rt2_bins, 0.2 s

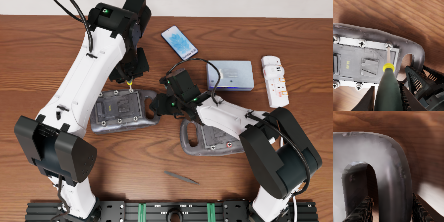R 341 55 43, 22 59 -78, 14 -81 -57, 33. L 370 132 203, 8 7 -99, 32 -95 -4, 20. Camera 64 34 792, 33 -1 -94, 0 -100 1

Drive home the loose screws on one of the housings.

0 128 128 128 128 128 128 255 129 128 128 131 136 44 255
